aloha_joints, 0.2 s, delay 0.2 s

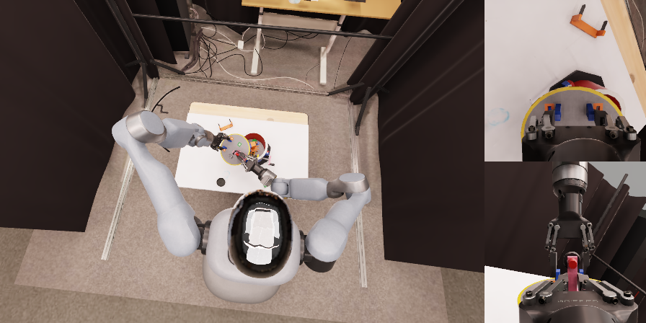R joints -4 56 -88 94 24 21 41, 439 102 206, 58 81 -8, 74 -49 46, 14. L joints -56 -60 137 -98 149 12 -1, 495 163 176, 26 -43 -87, 74 -49 46, 56. Camera -1 42 1400, 31 2 -95, 10 -99 1
[-0.983, -1.046, 2.391, -1.710, 2.594, 0.209, -0.023, 0.54, -0.067, 0.971, -1.539, 1.636, 0.412, 0.360, 0.709, 0.13]

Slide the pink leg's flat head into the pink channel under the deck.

[-0.983, -1.046, 2.391, -1.710, 2.594, 0.209, -0.023, 0.42, -0.076, 0.974, -1.542, 1.614, 0.406, 0.370, 0.710, 0.00]
